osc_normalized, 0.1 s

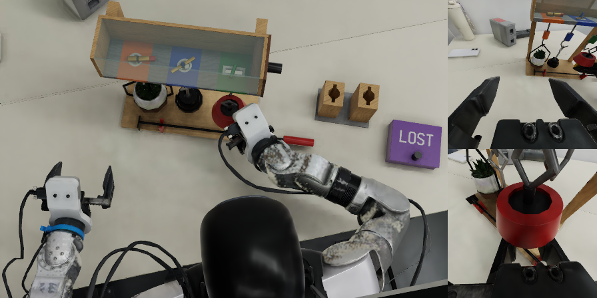R 334 -25 55, 77 39 -51, 46 -89 1, 26. L 251 241 158, 89 -20 -40, -22 -98 0, 79. Camera -5 42 1085, 27 -4 -96, -16 -99 0

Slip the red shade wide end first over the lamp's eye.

[0.000, 0.000, 0.000, 0.000, 0.000, 0.000, 1.00, -0.001, -0.004, 0.000, 0.000, 0.000, 0.000, -1.00]
